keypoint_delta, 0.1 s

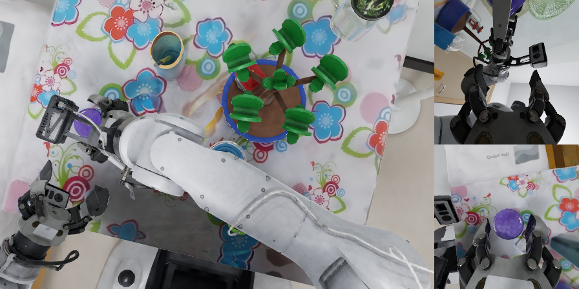R -216 751 84, -66 71 25, 36 0 93, 77. L -210 669 -15, 62 -15 77, -69 -58 44, 89. Camera 849, 2 100 6, 100 -2 0

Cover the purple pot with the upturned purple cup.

R502498499499500497503500505 L500500500497497502503502498
